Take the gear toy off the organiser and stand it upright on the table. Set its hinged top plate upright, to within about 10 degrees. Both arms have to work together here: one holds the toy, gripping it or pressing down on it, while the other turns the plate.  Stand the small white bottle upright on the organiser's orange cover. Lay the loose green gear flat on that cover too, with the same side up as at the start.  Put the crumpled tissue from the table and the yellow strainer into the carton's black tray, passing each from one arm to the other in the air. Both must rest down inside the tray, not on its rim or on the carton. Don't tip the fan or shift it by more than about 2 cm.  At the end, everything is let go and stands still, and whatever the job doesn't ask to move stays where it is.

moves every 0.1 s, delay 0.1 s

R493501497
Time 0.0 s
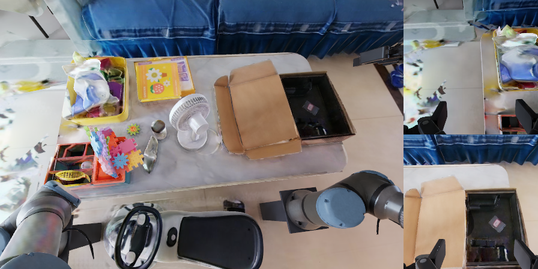C567 R630603349497587548600499509087 L354602320493586550599501511088

R486502495499499500500
R466504488498497499500
R452506484496496499500
R436507478496496499492
R433509477496496499492
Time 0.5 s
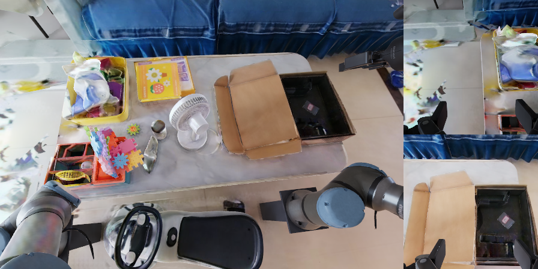C567 R614606344496590544599498513087 L354602320493586550599501511088

R429508475496495498488
R429508475496495498495
R428507475495495498492
R428508475495495499500
R429508475495495499492
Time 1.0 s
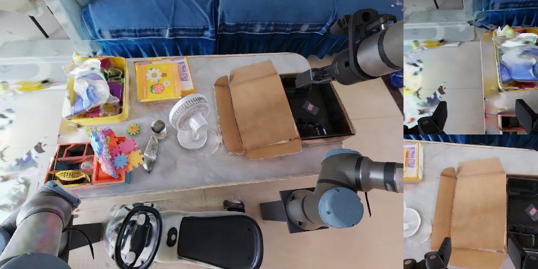C567 R584609333495592538598497520073 L354602320493586550599501511088

R428509475495495499500
R428508475495495499492
R428508475495495499500
R428508474496495499493
R428508474496495498500
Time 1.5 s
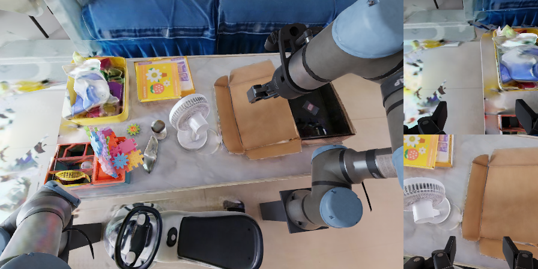C567 R548614321494595530596497528063 L354602320493586550599501511088

R428509474495495498492
R428509475495495499500
R428509475495495499492
R428508474495495499500
R428508474495495498495
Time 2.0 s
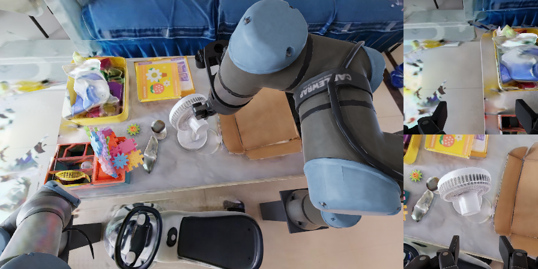C567 R515618310495597522593497536051 L354602320493586550599501511088

R428509474495495499500
R428509474495495499500
R428509474495495499500
R428509474495495498500
R429510474495494498500
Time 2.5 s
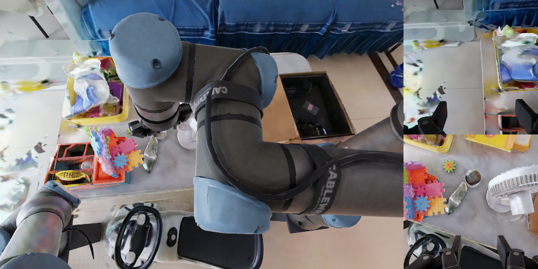C567 R485622300495599514590498543050 L354602320493586550599501511088

R429510474495494498500
R428510474496495499500
R433509476496496499500
R439508478496496499500
R457506484497496499500
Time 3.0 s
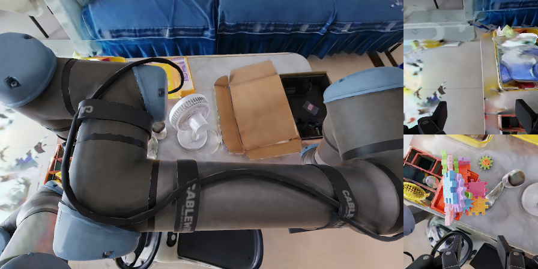C567 R450626288497600506586499550050 L354602320493586550599501511088

R471505489498497499500
R488502495
R494501497
hold
hold
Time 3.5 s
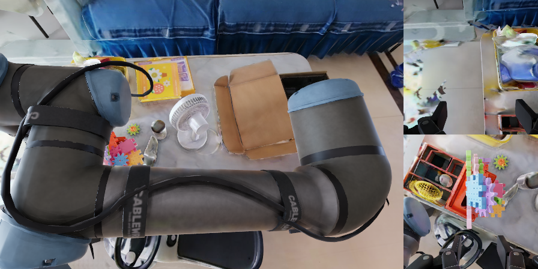C567 R443627285498600505585500553050 L354602320493586550599501511088

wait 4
R497506499501500501500
R495512498503500502500
R493529496508500505500
R492539496512500507500
R494550497513500509494
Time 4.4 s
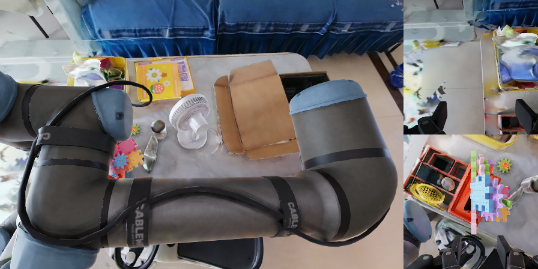C567 R440634284494599511585500553050 L354602320493586550599501511088

R497554500513500508494
R501549501508500506494
R501542501505500503500
R501529501
R501523501
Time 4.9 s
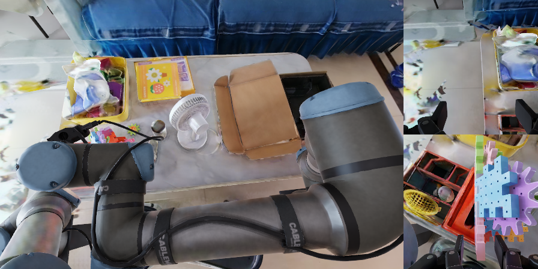C567 R439658284484596525585500553044 L354602320493586550599501511088

R501513501500500499460
R501506501500500499460
R501501501500500499460
R501500501500500500472
R501500501500500500487
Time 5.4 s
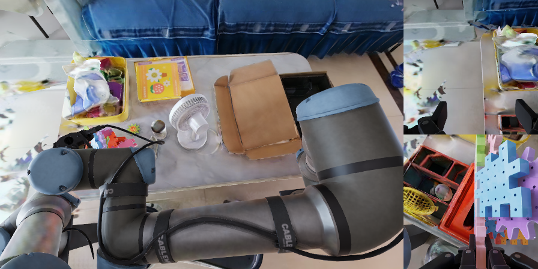C567 R439661284485596525585500553012 L354602320493586550599501511088

R500500501500500500488
R501500501500500500488
R501500501500500500488
hold
hold
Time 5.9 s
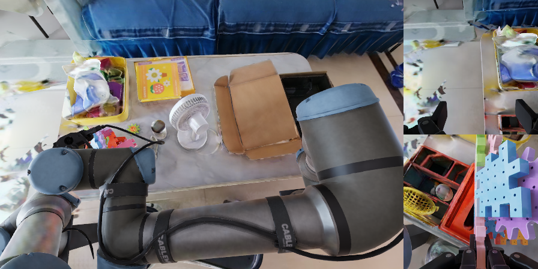C567 R439661284485596525585500553012 L354602320493586550599501511088

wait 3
R502493501 L506501499498498499500
R503486501 L511503498497495498500
R515481500500494500490 L526507496492489496495
R526481499500489501490 L536510495489484494495
R543488498500482501490 L549512493485480492490
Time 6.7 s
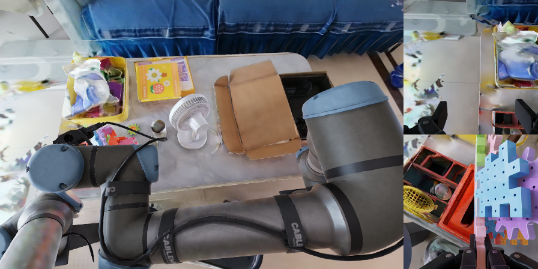C567 R443657284484596524583499556012 L360603319492590544598499520085

R550494497500479501490 L552513492484478491495
R557498496500477500490 L556514492483477491491
R557498496500477500490 L556514492484476491500
R557498496500477500490 L556514492484476491491
R556498496500476501490 L556514492483476490495
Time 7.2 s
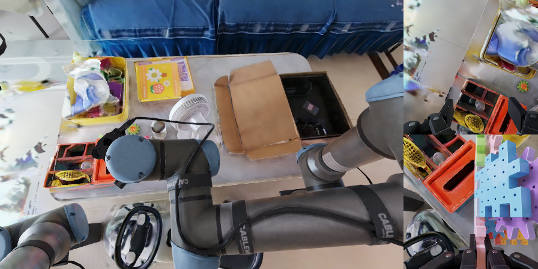C567 R467655282477596517559499581012 L385610315495599516584495555073

R556498497500477501490 L556514492483477490490
R557498497500477501490 L557514492483476490495
R557498497500477500490 L557513492483476491492
R557499497500477500490 L557513492483476491500
R555506498500478500490 L557513492483477491500
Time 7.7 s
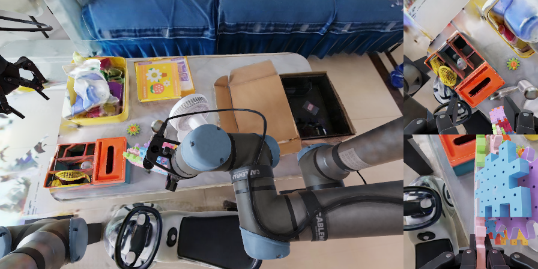C567 R497655280472596506521500598012 L414617311511599487553505585060

R555512499500480501490 L557514492484477491500
R551524502500484501490 L557513493483477491500
R547532503499487501490 L557513492483476490500
R541542505500491500490 L557515492483476490500
R538544505500492500490 L558515492483476491500
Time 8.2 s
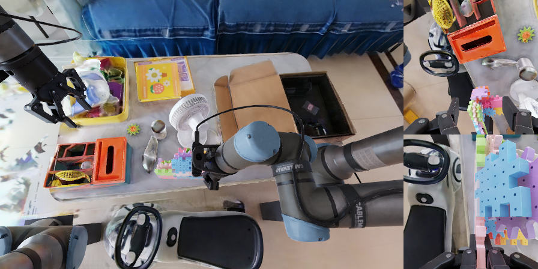C567 R520667281471596498496500600012 L440623307534589470520524595060

R525548506500495500490 L559519492485479492500
R514549506 L560522491486481492500
R503539504 L560528489488484493500
R501527502 L561532489489486494500
R499512500 L560538488493490496500
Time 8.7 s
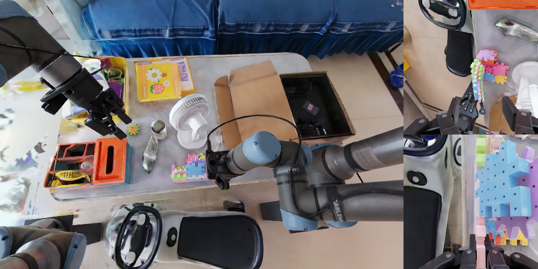C567 R527686283471596497491500600012 L468634302554577465497544590060

R500505500 L560542488495493498500
L558546487497497499500
L557548487
L551545488500500500494
L546541488500500500494
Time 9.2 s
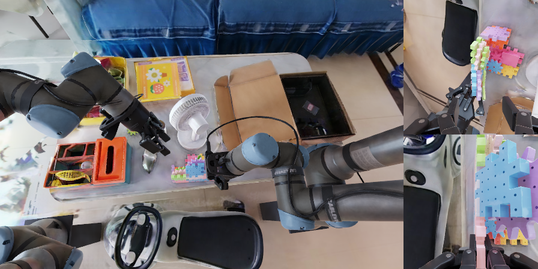C567 R527687283471596497491500600012 L494654296558574465492547588059

L532529491500500500495
L522520494
L509509498
L504505499
hold
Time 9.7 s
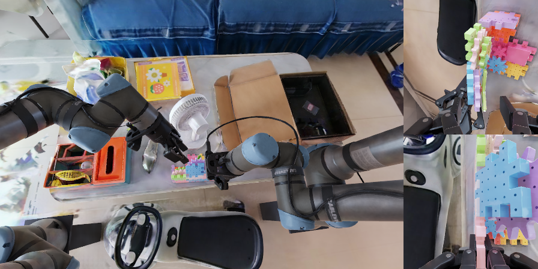C567 R527687283471596497491500600012 L504663294558574465492547588054

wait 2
L505506496
L510512493
L519522488498500500500
L524528485
L522527486
